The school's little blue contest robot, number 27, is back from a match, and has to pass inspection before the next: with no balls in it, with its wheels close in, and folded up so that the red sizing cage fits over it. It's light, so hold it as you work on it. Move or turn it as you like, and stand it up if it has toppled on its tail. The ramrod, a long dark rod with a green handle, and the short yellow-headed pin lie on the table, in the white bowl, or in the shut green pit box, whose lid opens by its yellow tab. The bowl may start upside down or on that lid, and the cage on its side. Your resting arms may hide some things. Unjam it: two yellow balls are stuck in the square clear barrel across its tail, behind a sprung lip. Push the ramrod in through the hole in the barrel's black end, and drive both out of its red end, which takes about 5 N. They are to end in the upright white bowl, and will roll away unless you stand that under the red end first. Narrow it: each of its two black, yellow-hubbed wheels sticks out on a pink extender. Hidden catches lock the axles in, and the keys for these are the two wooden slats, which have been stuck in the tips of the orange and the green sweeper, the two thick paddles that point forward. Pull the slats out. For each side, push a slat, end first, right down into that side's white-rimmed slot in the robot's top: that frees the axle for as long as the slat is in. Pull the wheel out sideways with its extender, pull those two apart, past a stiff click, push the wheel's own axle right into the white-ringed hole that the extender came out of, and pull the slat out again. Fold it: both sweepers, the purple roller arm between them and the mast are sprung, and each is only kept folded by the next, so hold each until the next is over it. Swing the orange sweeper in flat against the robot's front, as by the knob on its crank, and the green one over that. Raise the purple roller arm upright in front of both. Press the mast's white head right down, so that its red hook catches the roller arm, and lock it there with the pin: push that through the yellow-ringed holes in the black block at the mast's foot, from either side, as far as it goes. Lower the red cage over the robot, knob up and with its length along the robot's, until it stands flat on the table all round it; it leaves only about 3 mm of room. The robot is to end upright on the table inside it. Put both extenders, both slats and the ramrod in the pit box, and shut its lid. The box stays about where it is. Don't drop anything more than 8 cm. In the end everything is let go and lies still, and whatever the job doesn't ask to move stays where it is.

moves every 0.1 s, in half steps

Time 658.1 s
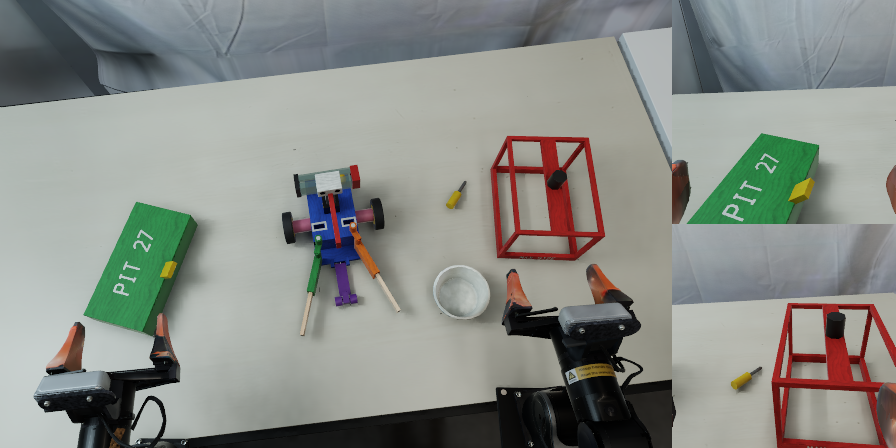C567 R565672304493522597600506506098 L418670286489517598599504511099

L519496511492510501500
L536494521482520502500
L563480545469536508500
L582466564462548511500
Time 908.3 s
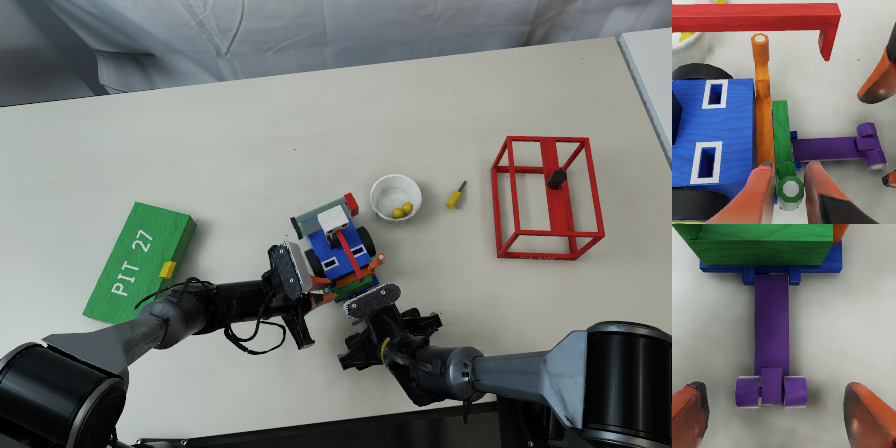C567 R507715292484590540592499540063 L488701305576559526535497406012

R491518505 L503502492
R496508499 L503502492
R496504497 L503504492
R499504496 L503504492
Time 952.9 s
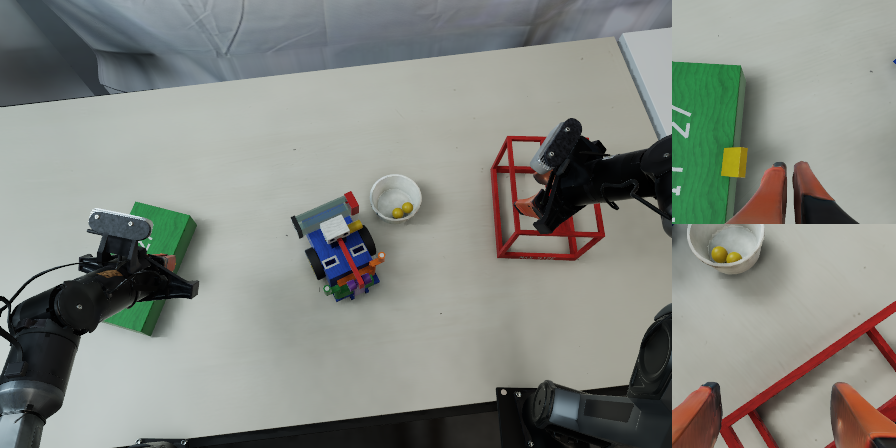C567 R566678336458585531564504576049 L426677309513583554598496482000

R618482526506558499500 L388472461495434505500
R593486527508544497500 L413478468497448504500
R575486526509532493500 L431476477499460504500
R544490518507518495500 L459478488503478504500
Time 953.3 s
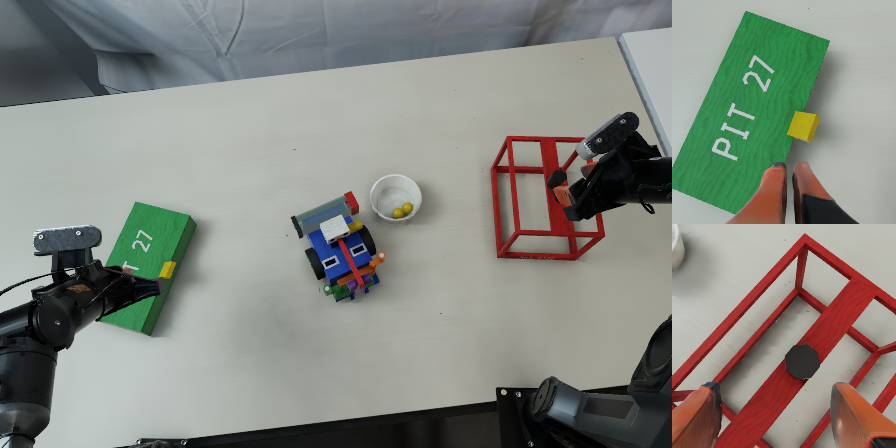C567 R580677340467584543581502558049 L413676304497585552599498510000

R522494513503508496500 L478478497504490503500
R511498508 L488480500506494503500
R507498505 L492480501506496503500
R508498503 L494480503506498503500
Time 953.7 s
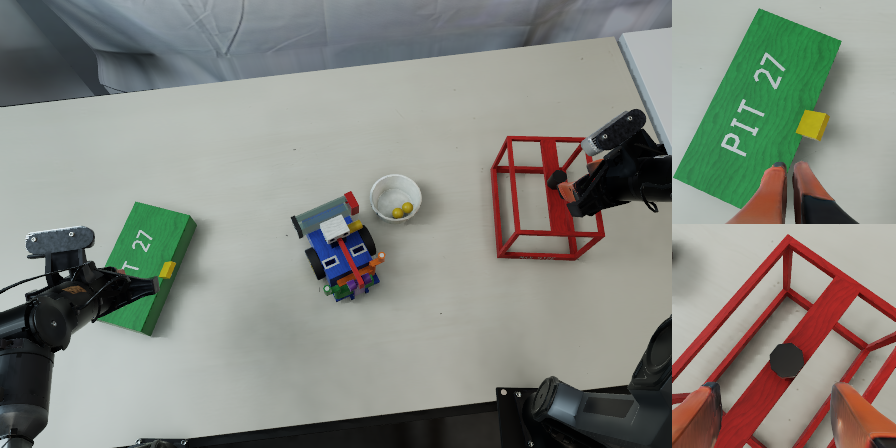C567 R581676340469584544583501556049 L412676303495585552599498513000

R508498503 L494480503506498503500
R506498503 L496484501
R504500503 L496490499
L498496500
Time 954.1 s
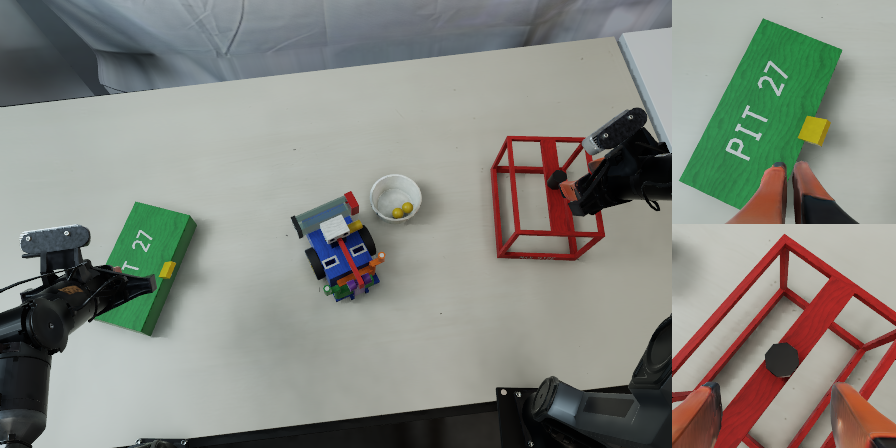C567 R582676341469584544582500557049 L411674303494584554599499513000

hold
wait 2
R497508506
R495518509
R487534518502500500500
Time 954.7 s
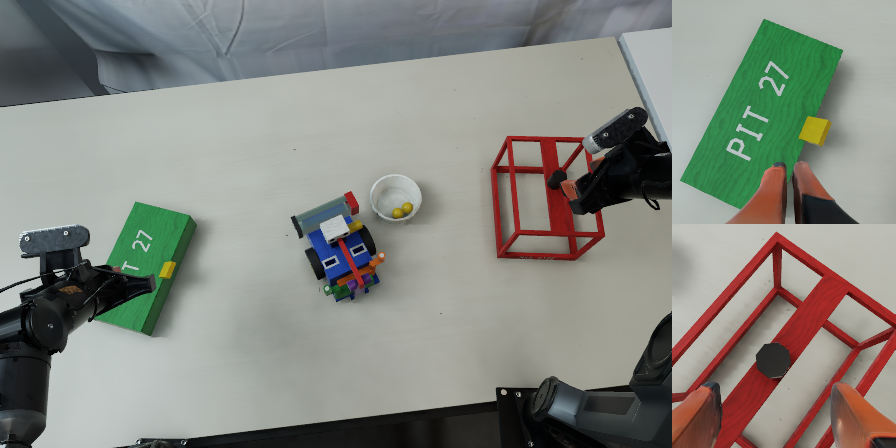C567 R583677342471585545583499555049 L411674303494584554599499513000

R483548522
R477550523
R477546521502500502500
R480534515
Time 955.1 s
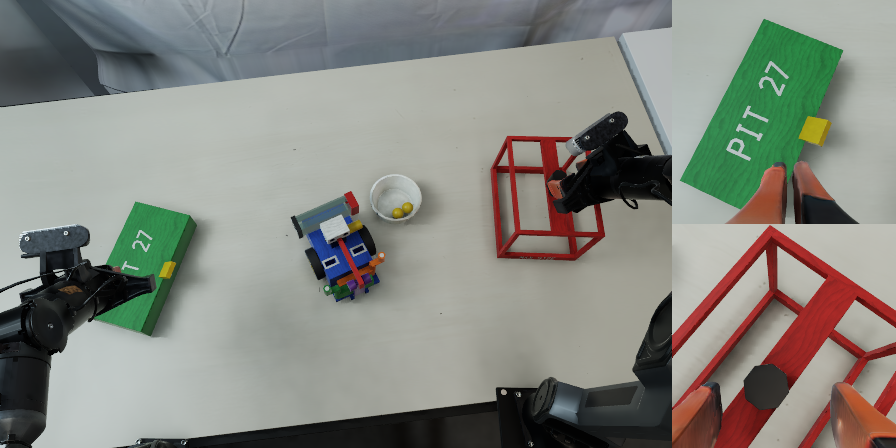C567 R581685346471584545584499555049 L411674303494584554599499513000

R482526512
R487516506
R490510501
R490506499
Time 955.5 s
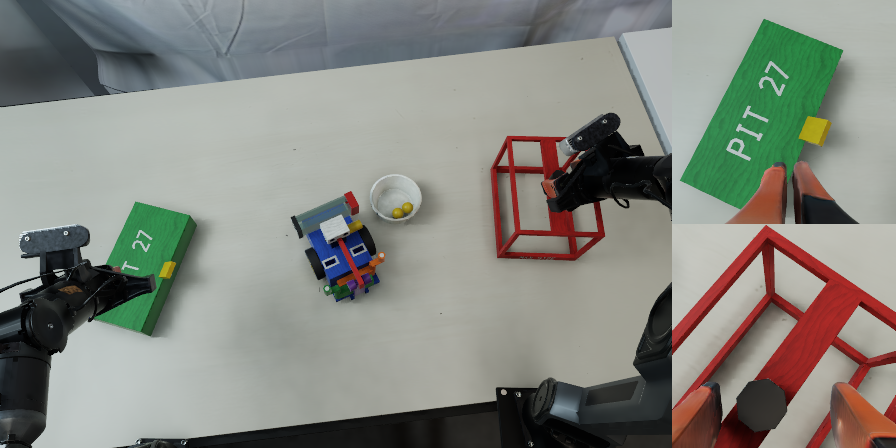C567 R580687347472584546584499554049 L411674303494584554599499513000

R488504496
R488504496
R488504496
R492504497
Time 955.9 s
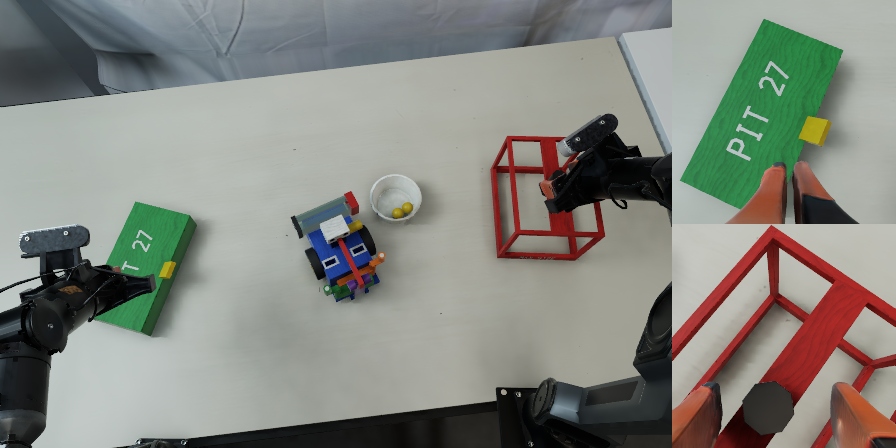C567 R579687347471584546584499555049 L411674303494584554599499513000

R496502497
hold
hold
R500500500500500500460
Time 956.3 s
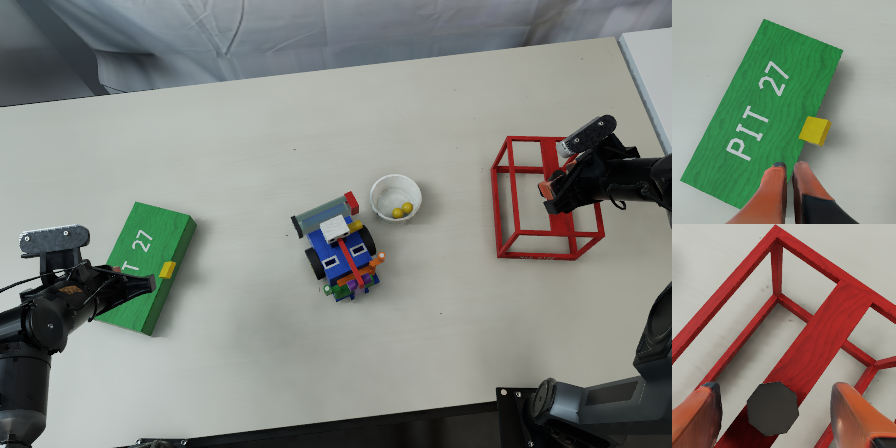C567 R579688347470584546583500555042 L411674303494584554599499513000

R500500500500500500460
R500500500500500500466
R500500500500500500478
R500500500500500500478
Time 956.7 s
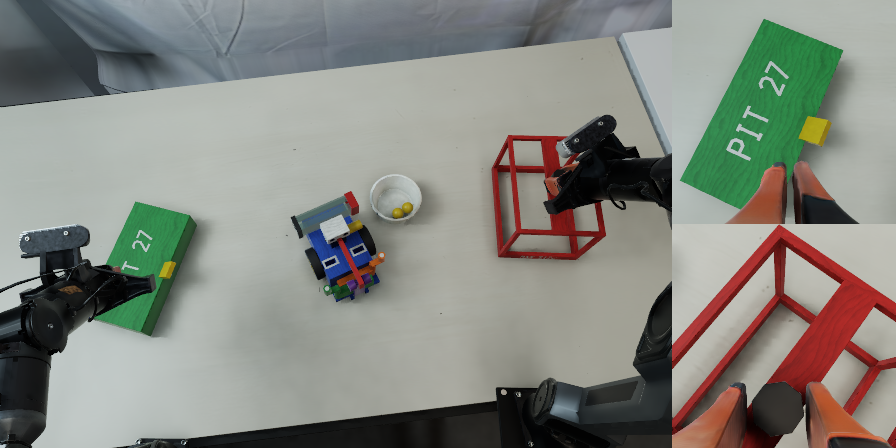C567 R579688347470584546583500555023 L411674303494584554599499513000

R500500500500500500478
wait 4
R500480500
R500462500
R500454500
R498448500
R480456501502494500490
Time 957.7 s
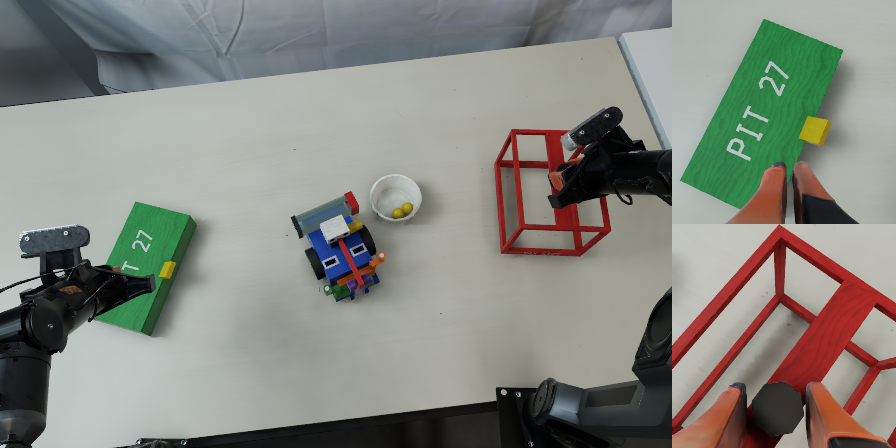C567 R579683347470584546584500555023 L411674303494584554599499513000

R462462501502490500490
R413452498502476502490
R376440495501468504490
R354428490501464506490
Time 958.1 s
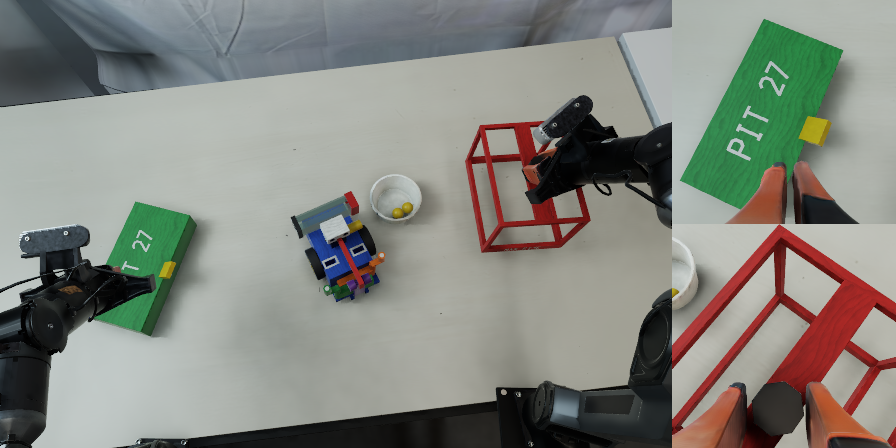C567 R564677347463583541575501566023 L411674303494584554599499513000

R349422484501466508490
R352418474499470508490
R355416468497474508490
R358416461497480508490
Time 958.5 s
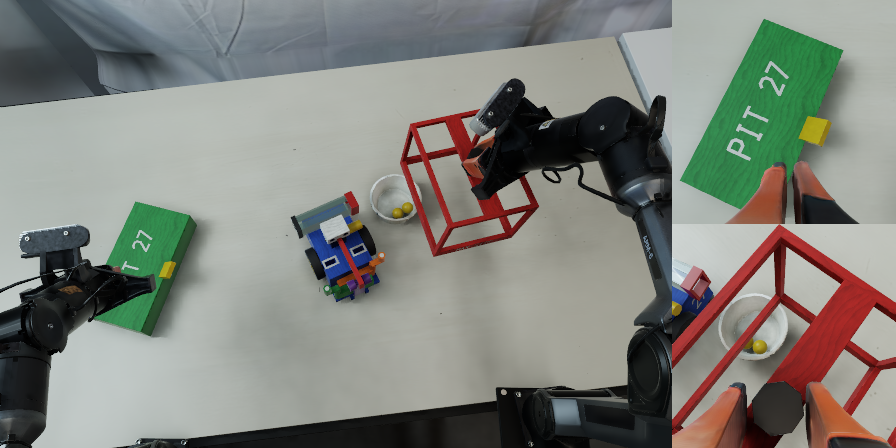C567 R538665343452582532561506579023 L411674303494584554599499513000

R361418455497484508490
R362428445501488510490
R361436441503490510490
R366458429509490511490
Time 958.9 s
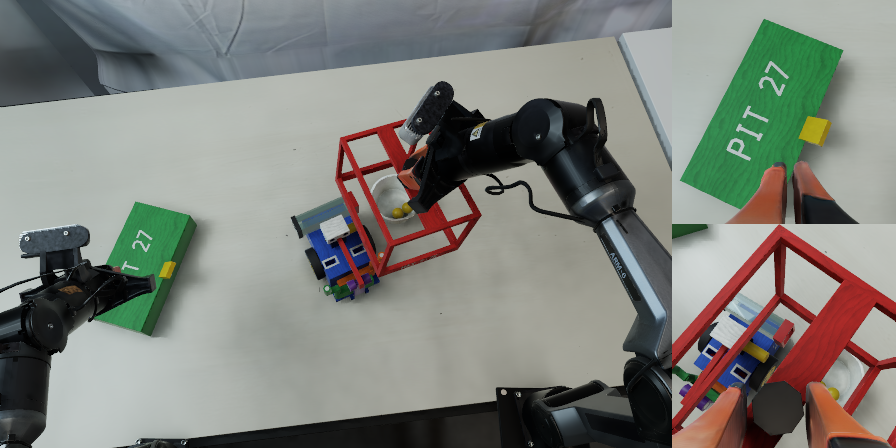C567 R513656333445580524552510585023 L411674303494584554599499513000

R371474424515490512490
R411486444515492510490
R448492465511496508490
R481498489509502505490
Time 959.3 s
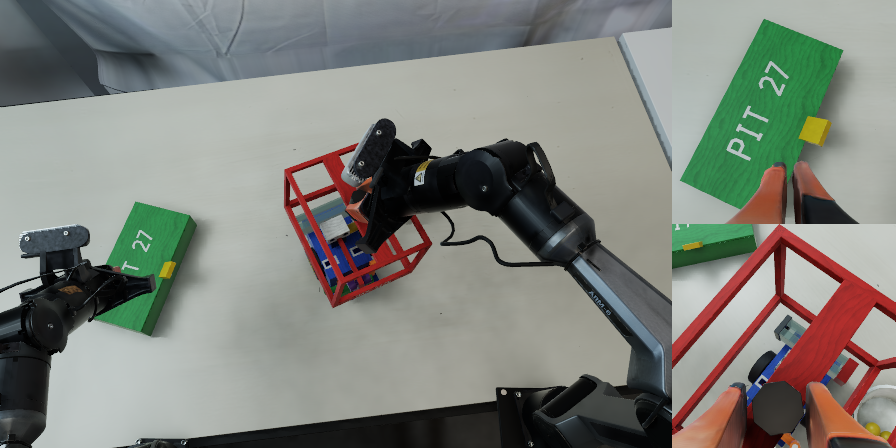C567 R498657323441577524546508588023 L411674303494584554599499513000

R494500501508504503490
R499504506508504503490
R501508508506502503490
R501502508506502503490
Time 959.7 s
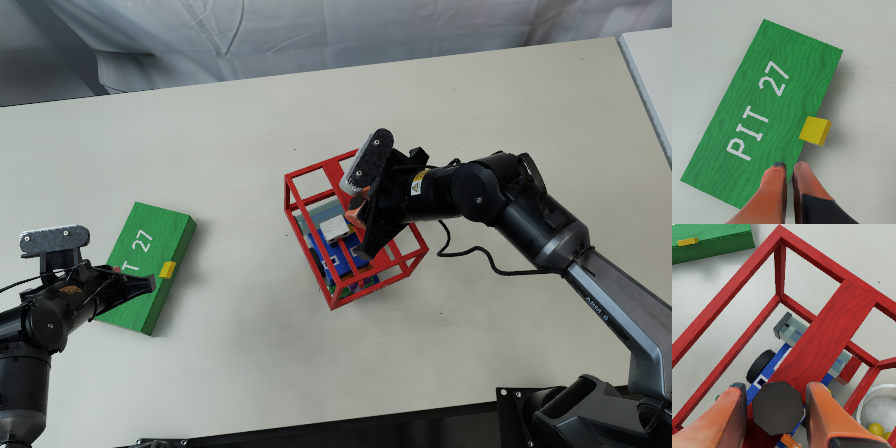C567 R498660322441577525547507588023 L411674303494584554599499513000

R499492506506502503490
R499486508506502503490
R499486506505502505490
R499486506506502503490
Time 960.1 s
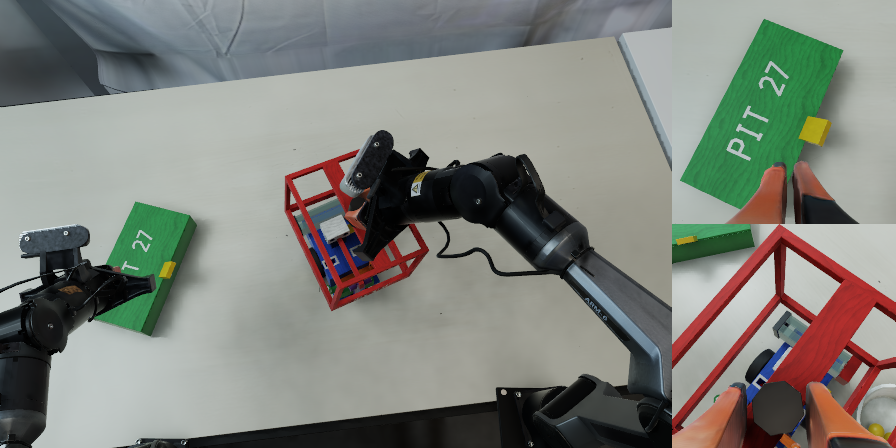C567 R498660322441577525547507588023 L411674303494584554599499513000

R499486506506502503490
R499486504
R499488504
R500492502
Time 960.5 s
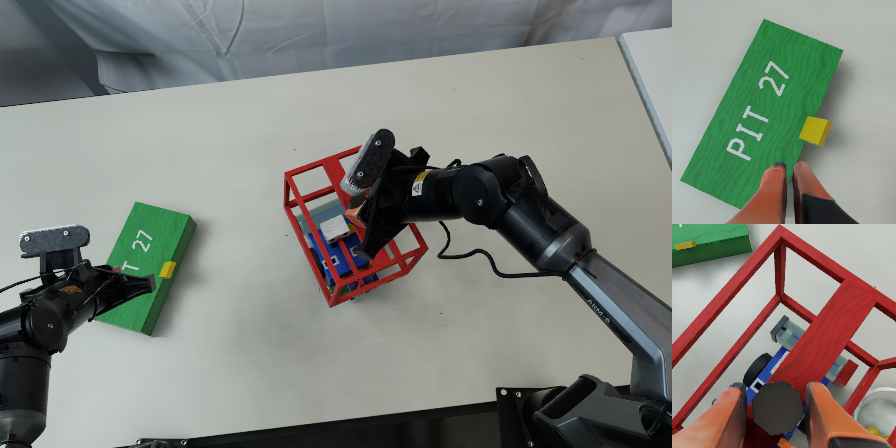C567 R498659323440576527547506588023 L411674303494584554599499513000

R500494502
R500496502
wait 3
R499504504
R499510506498504502490
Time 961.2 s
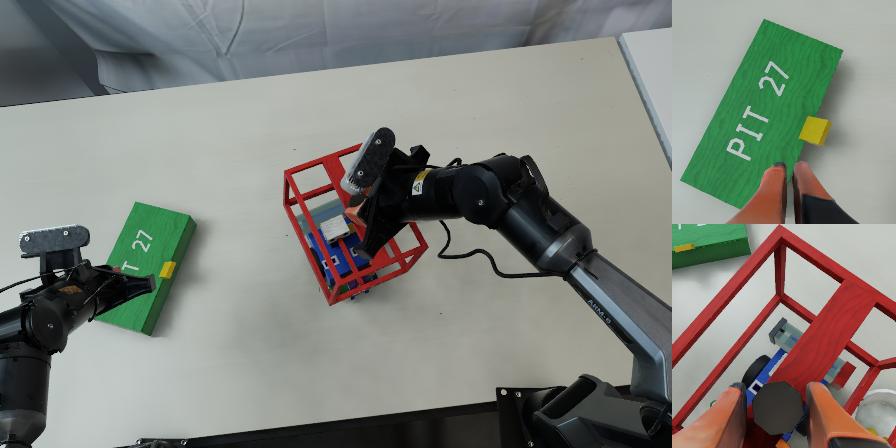C567 R498659323440575528547505588023 L411674303494584554599499513000

R499514506
R499520504
R500526500
R500526500
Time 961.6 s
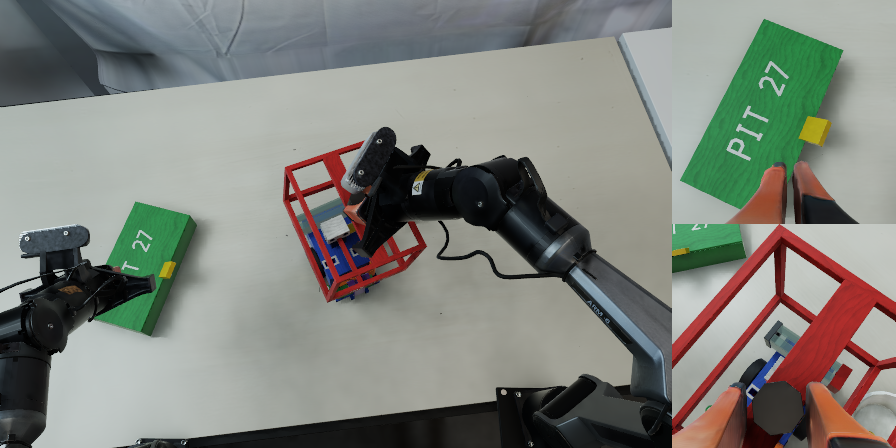C567 R498660324440575529549505587023 L411674303494584554599499513000

R497526504
R497524506
R497524508
R497524508
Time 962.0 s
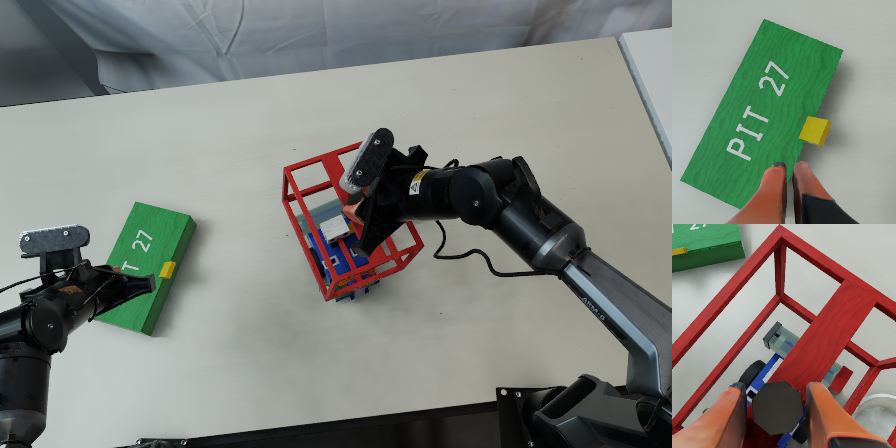C567 R497661325440574529549505587023 L411674303494584554599499513000

R497526506
R499526506
R498528502
R498532500
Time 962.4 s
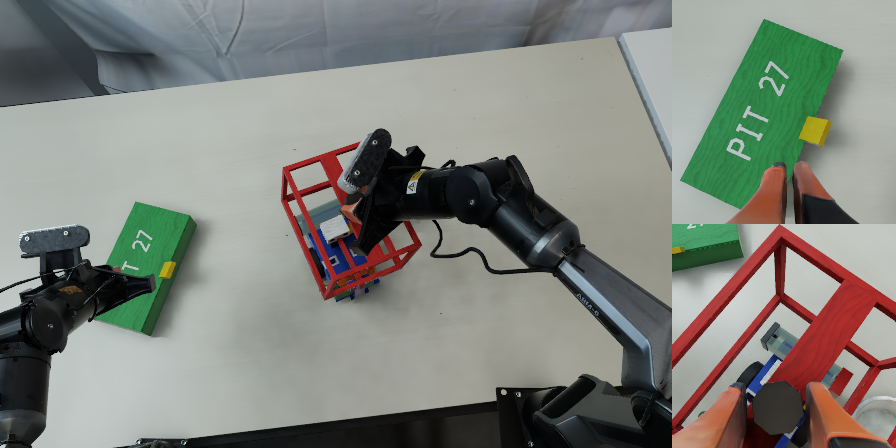C567 R496663326440574529549505587023 L411674303494584554599499513000

R496532497
R493534495
R500500500500500500490
R500500500
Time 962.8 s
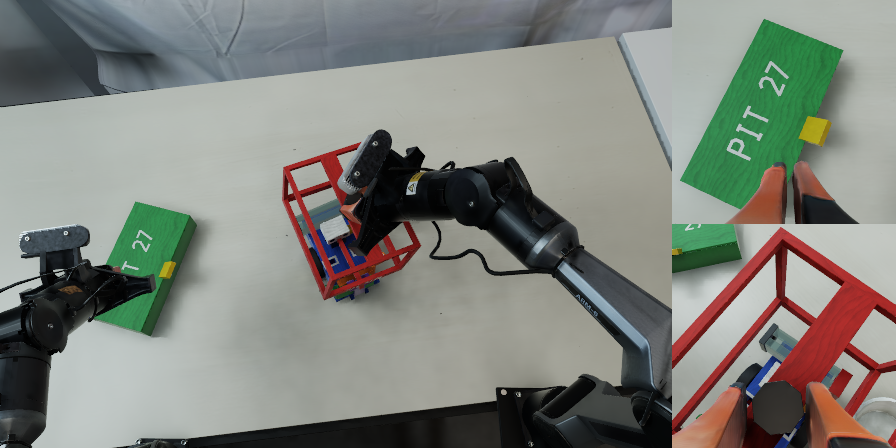C567 R496663326439574530549505587023 L411674303494584554599499513000

hold
R500506498
R500508498
R500506498
R501496496
R501486496
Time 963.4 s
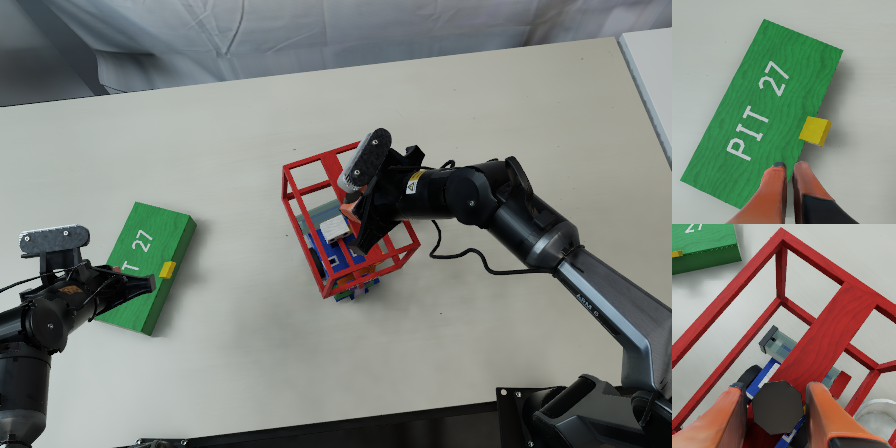C567 R496662326439574530549505587023 L411674303494584554599499513000

R505474491
R509468481496498499490
R509474481
R506482485
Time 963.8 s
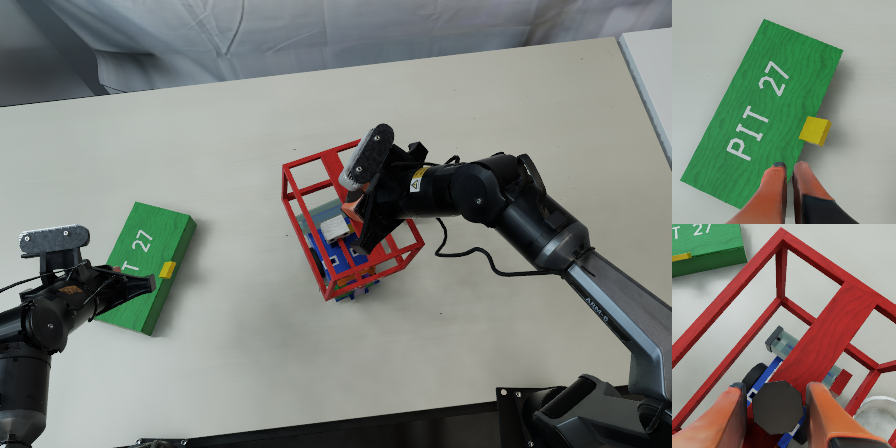C567 R497658324439574529548505587023 L411674303494584554599499513000

R503492490
R503496492
R503500494
R503502494
R503510494
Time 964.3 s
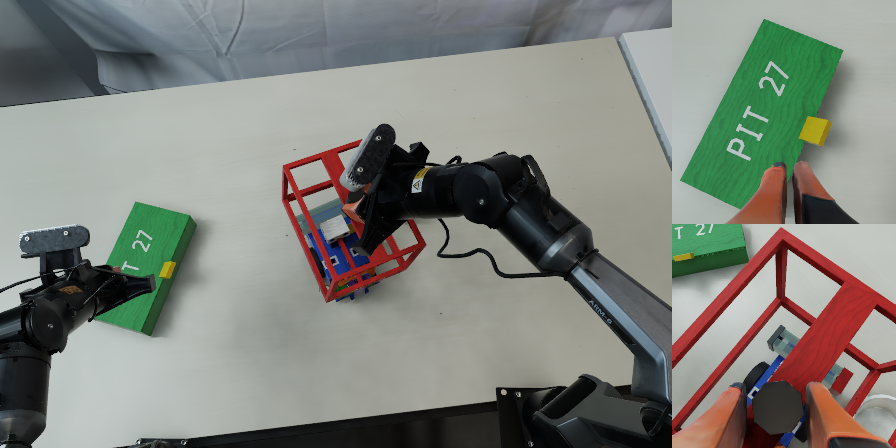C567 R497657324439574529548505587023 L411674303494584554599499513000

R503518494
R501516496
R500508498
hold
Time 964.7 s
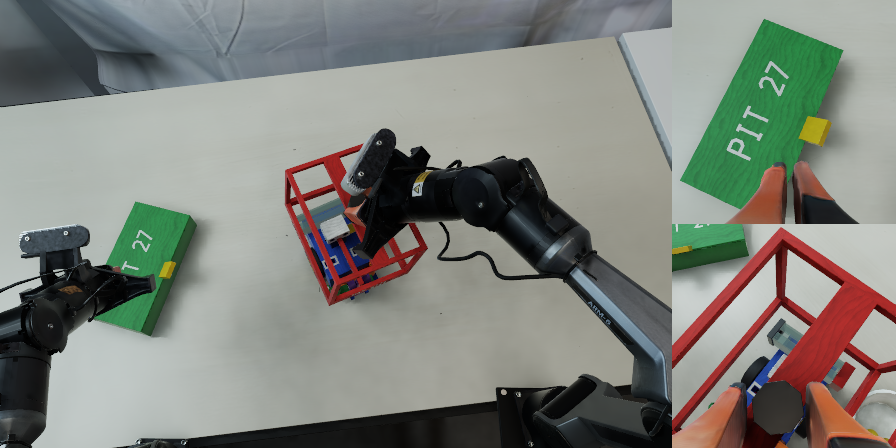C567 R498659323440575528548506587023 L411674303494584554599499513000

hold
hold
hold
hold
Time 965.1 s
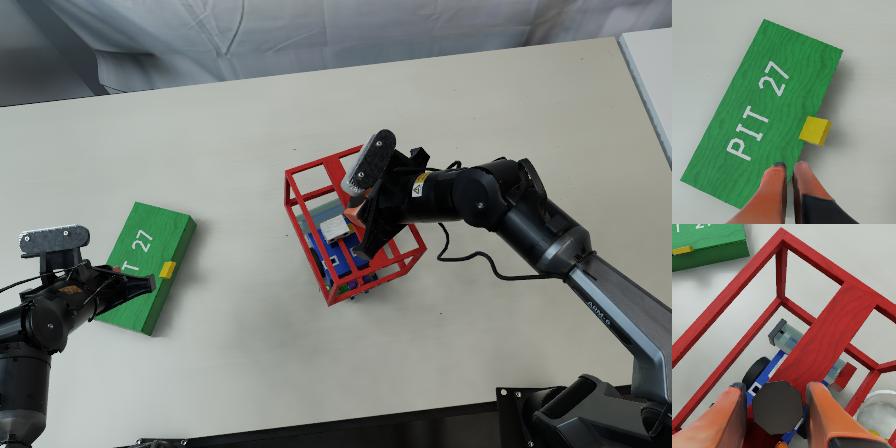C567 R497660323440575528548506587023 L411674303494584554599499513000

hold
hold
hold
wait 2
R500504502500498500490
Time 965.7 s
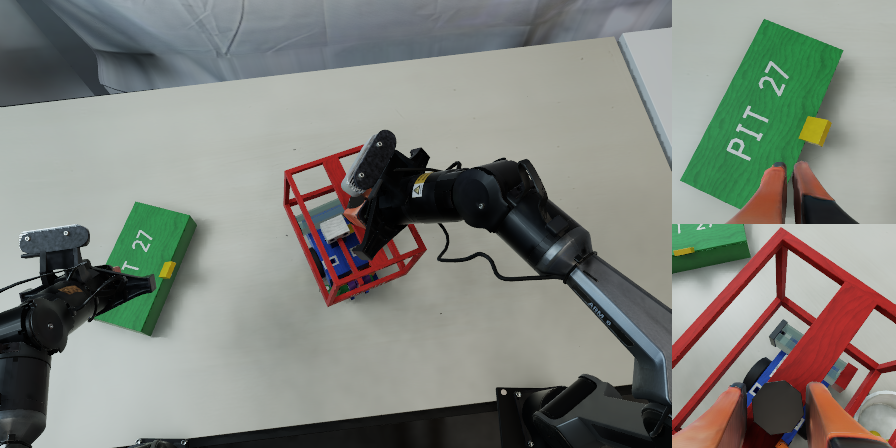C567 R497660323439574528548506588023 L411674303494584554599499513000

R500506502
R500512502
R501516504
R501516506
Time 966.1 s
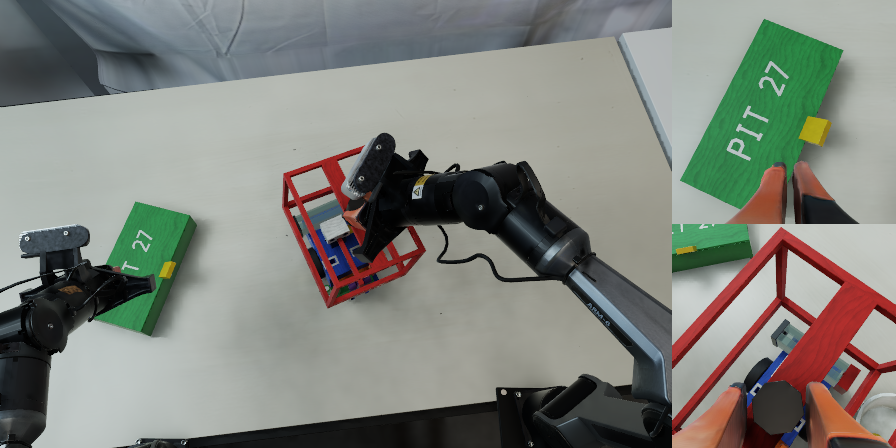C567 R497661323439574528547506588023 L411674303494584554599499513000

R501516506
R499516510
R498518512
R498518514
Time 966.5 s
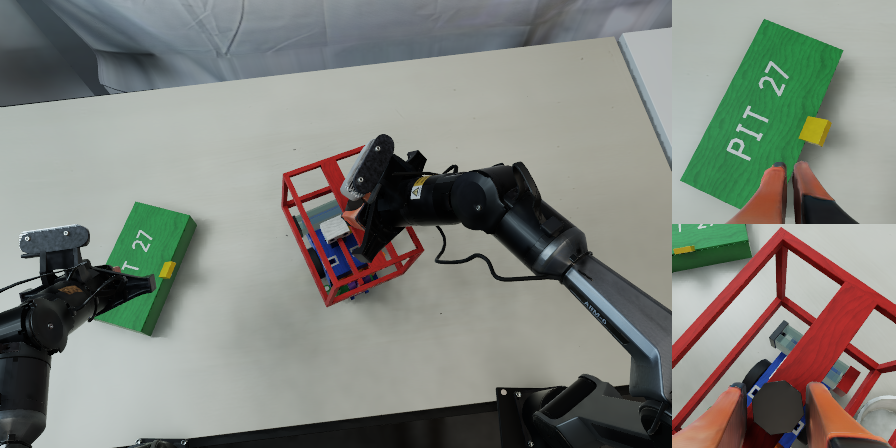C567 R497662323438574528547506588023 L411674303494584554599499513000

R498518514
R498518512
R499520510
R499522506
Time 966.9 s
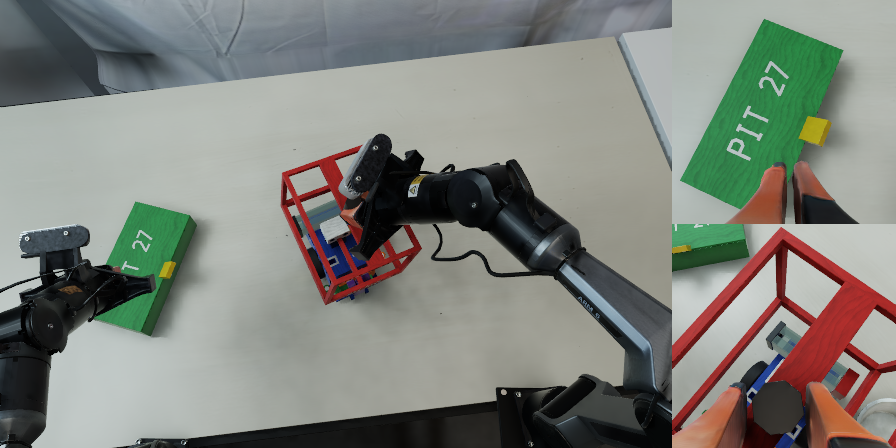C567 R496664325438574528547506588023 L411674303494584554599499513000

R497524504
R496524503
R492522501
R490522499
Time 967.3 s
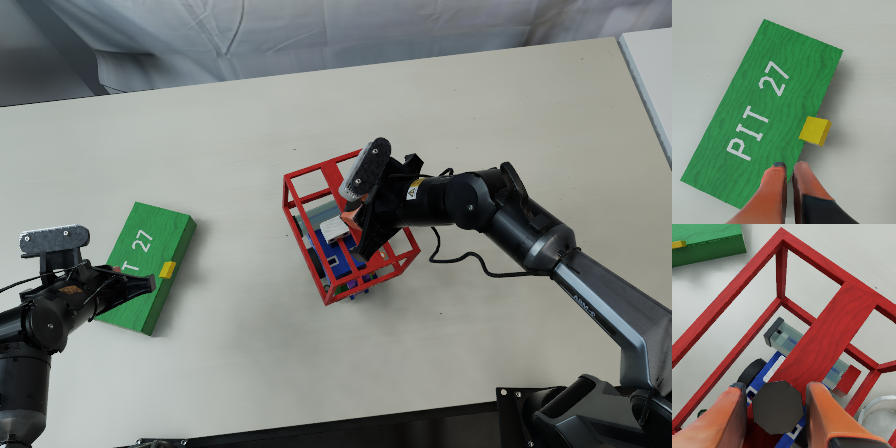C567 R496666325439574528548506588023 L411674303494584554599499513000

R486520500497500496490
R488516500
R490516503497500492490
R489514505499500490490
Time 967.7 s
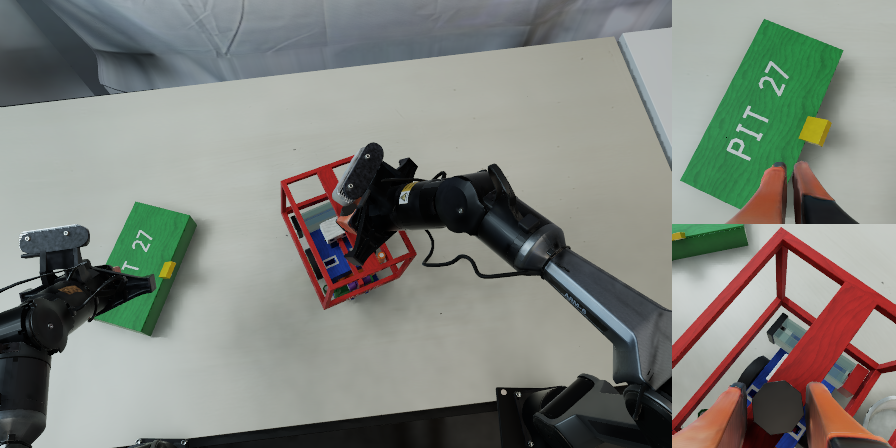C567 R494669324441576527547506588023 L411674303494584554599499513000

R489514505499500490490
R490516503497500490490
R490518503497500490490
R492516503497500490490
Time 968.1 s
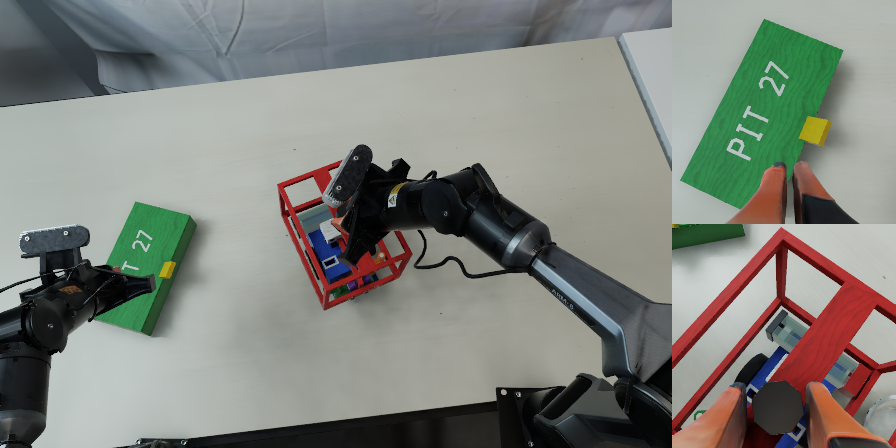C567 R493671325444578527548504588023 L411674303494584554599499513000

R492518501497500490490
R492518501497500490490
R494520501497500490490
R494522499497500492490
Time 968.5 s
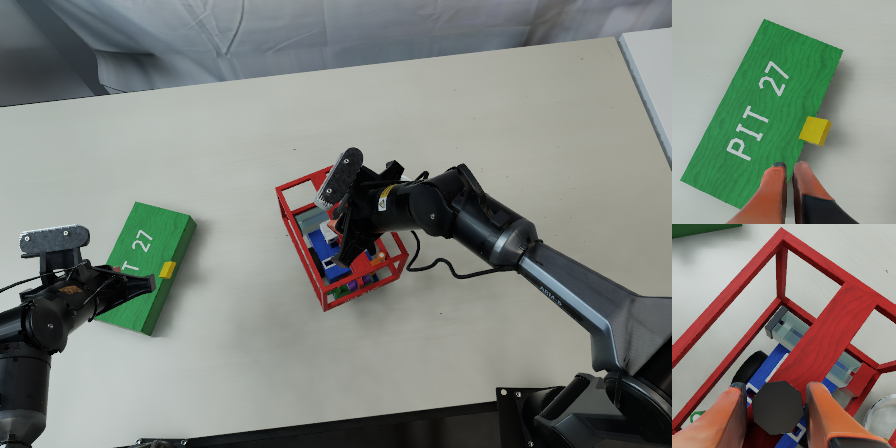C567 R492673325447581527548502588023 L411674303494584554599499513000

R496522499497500492490
R498522502499500494490
R497524504
R497524504
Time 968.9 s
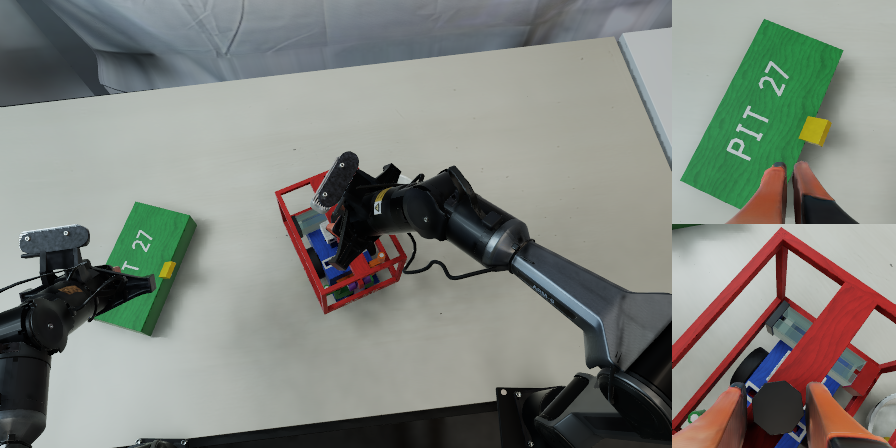C567 R491675325449582526548502588023 L411674303494584554599499513000

R498528502499500496490
R498528502499498494490
R496528501497498494490
R498524500
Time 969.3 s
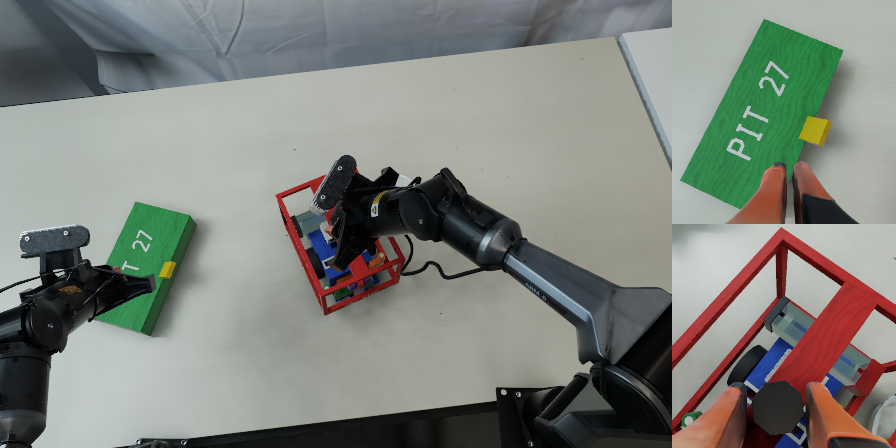C567 R491678325450583526548502588023 L411674303494584554599499513000

R500524500
R500524502
R500526502
R498528500
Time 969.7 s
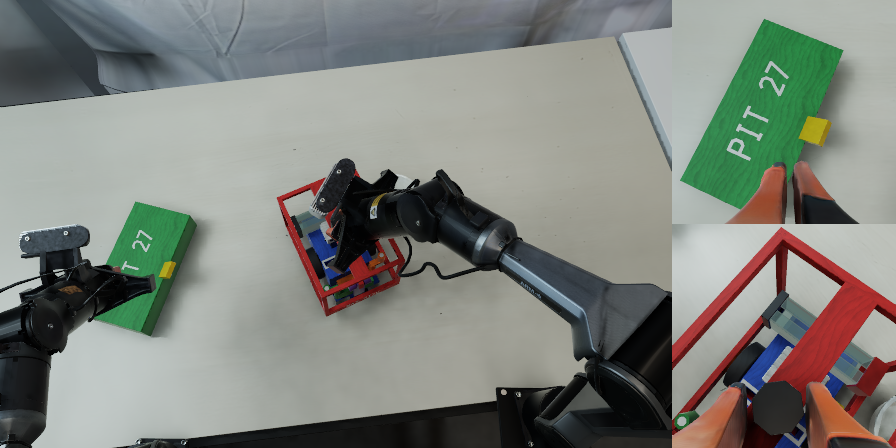C567 R491681325451583526548501588023 L411674303494584554599499513000

R498526500
R498528500
R498528498
R500528498
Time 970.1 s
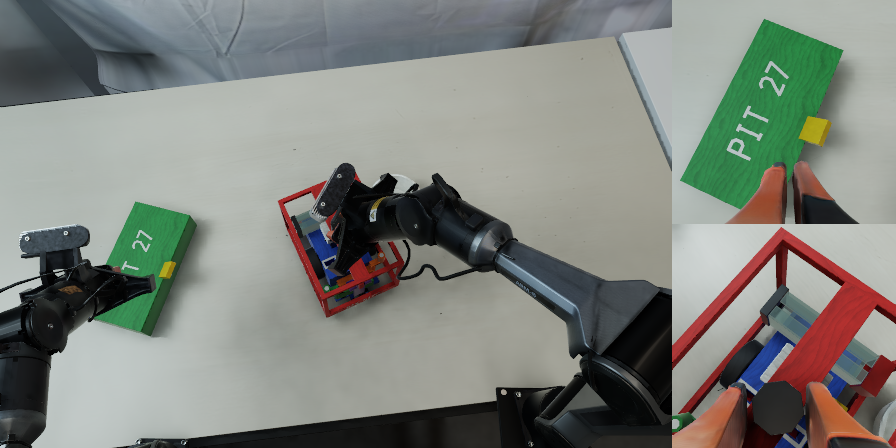C567 R491684325451583526548501588023 L411674303494584554599499513000

R500522498
R498520500
R498522500
R498522498
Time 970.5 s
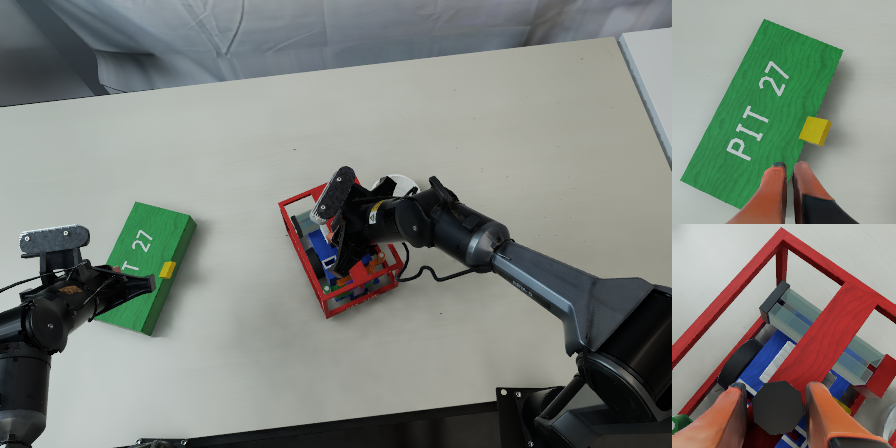C567 R491686325450583526548501588023 L411674303494584554599499513000

R500518498
R500514498
R498512498
R498510498
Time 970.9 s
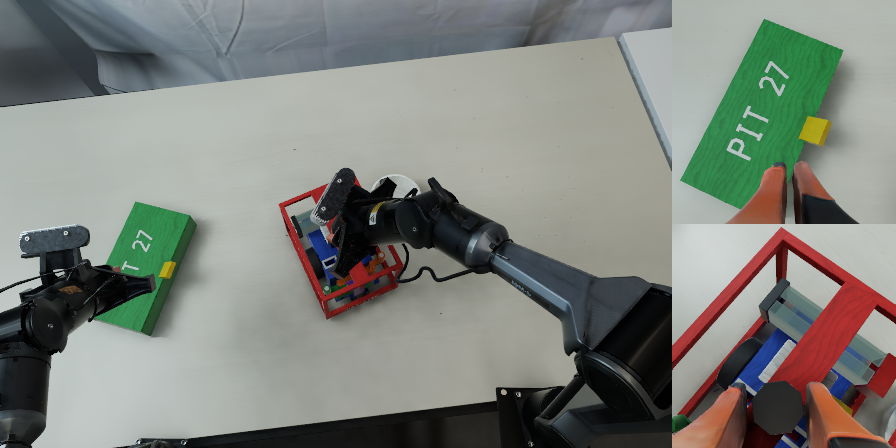C567 R491687325450583526548501588023 L411674303494584554599499513000

R500510498
R500508498
R500506498
R500504498
R500504498
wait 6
R502502500500500500524
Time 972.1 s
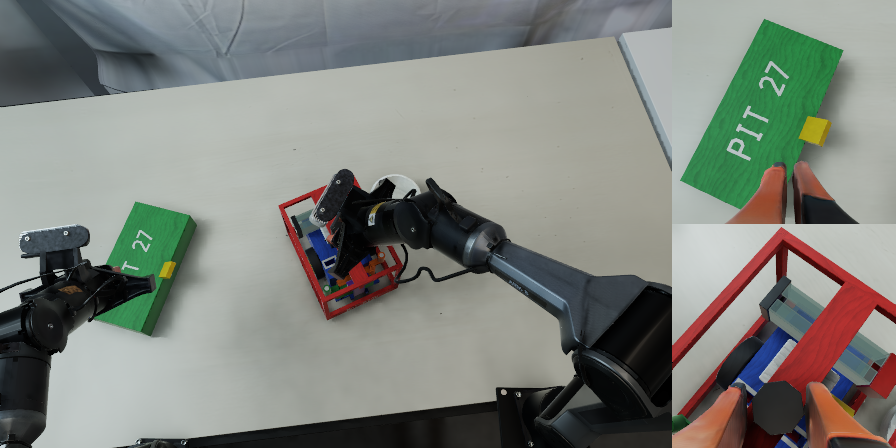C567 R491687325451583526547501588026 L411674303494584554599499513000

R502502500500500500524
R500502500500500500518
hold
hold
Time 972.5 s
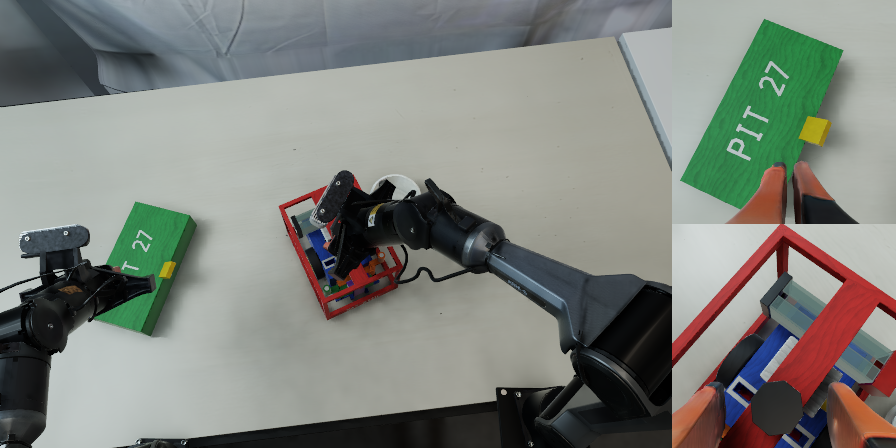C567 R491688325451584525547501588046 L411674303494584554599499513000

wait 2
R511478495
R522460487
R529452482
R533452482
